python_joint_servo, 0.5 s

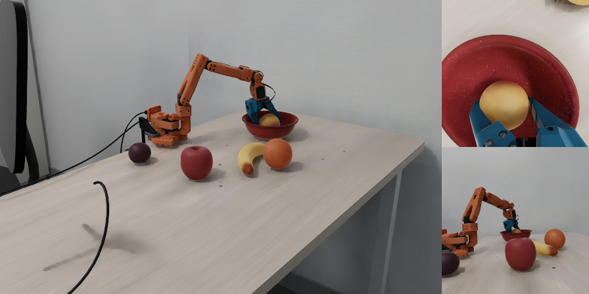R joints -54 28 -10 65 7, 163 216 31, 9 8 -99, -51 -85 -12, 59. Camera 876 -862 443, -59 73 -35, 78 63 0
arm.servo_j([-0.949, 0.481, -0.177, 1.143, 0.120])
arm.gripper.move(0.059)

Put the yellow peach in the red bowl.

arm.servo_j([-0.951, 0.480, -0.147, 1.111, 0.118])
arm.gripper.move(0.019)
